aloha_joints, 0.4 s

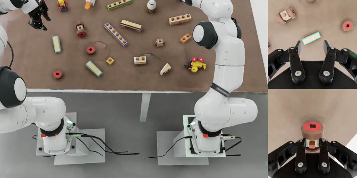R joints -1 56 25 -51 -37 104 -81, 792 -305 40, 8 -24 -97, 97 24 2, 32. L joints -3 -23 5 -129 -9 106 108, 430 414 219, -1 -18 -98, -98 18 -2, 55. Camera -275 -21 1153, 36 0 -93, 1 -100 0
[-0.048, -0.398, 0.088, -2.260, -0.156, 1.843, 1.891, 0.63, -0.025, 0.986, 0.435, -0.885, -0.639, 1.821, -1.412, 0.36]

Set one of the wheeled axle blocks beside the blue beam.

[-0.048, -0.398, 0.088, -2.260, -0.156, 1.843, 1.891, 0.62, 0.021, 0.930, 0.437, -0.754, -0.613, 1.670, -1.481, 0.00]
